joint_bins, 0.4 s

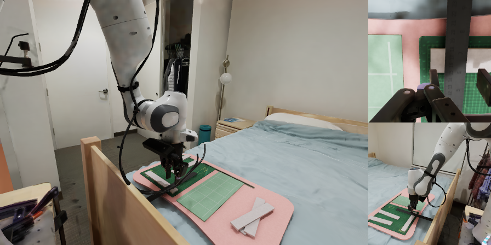R joints -4 23 6 -135 -9 158 4, 512 28 71, 1 -1 -100, -12 99 -2, 45. Camera 156 -421 458, 64 72 -26, 76 -65 7

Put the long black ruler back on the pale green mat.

128 123 129 127 130 125 126 133
